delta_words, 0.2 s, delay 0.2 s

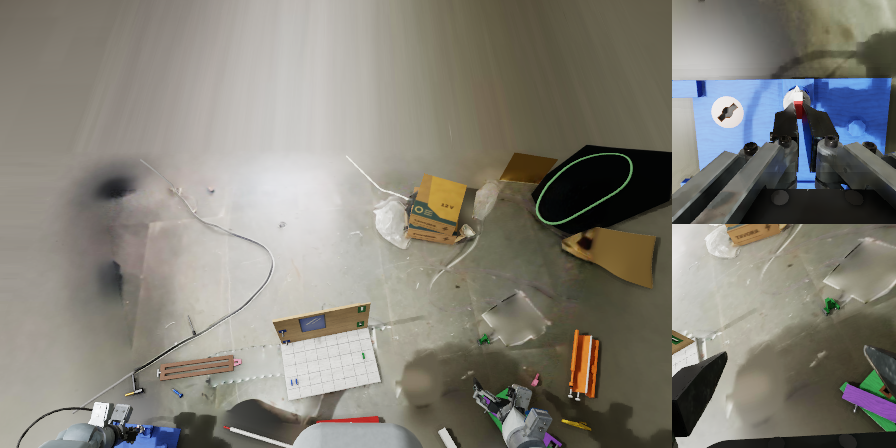R 398 1312 255, -5 67 74, 95 27 -18, 101. L -609 1488 156, 4 98 20, 100 -3 -9, 6. Camera 1564, -1 87 50, 100 2 0

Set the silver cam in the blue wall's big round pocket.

R tipaway 0 L right 2 down 14 near 2 tipnear 1 close 6
